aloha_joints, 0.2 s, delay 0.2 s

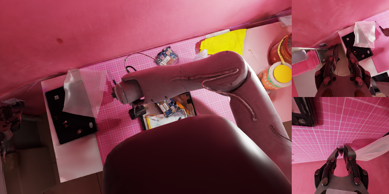R joints -3 -88 -32 -76 -125 -43 -10, 396 71 22, 21 21 -95, -21 96 17, 16. L joints 32 15 -9 -116 8 -7 -12, 384 424 218, 66 -24 -71, -34 -94 0, 21. Camera 189 13 1015, 15 -4 -99, -27 -96 0
[0.551, 0.255, -0.156, -2.022, 0.133, -0.117, -0.214, 0.17, -0.048, -1.529, -0.566, -1.329, -2.189, -0.743, -0.178, 0.13]

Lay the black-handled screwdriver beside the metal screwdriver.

[0.551, 0.255, -0.156, -2.022, 0.133, -0.117, -0.214, 0.18, 0.039, -1.481, -0.591, -1.432, -2.123, -0.745, -0.150, 0.00]
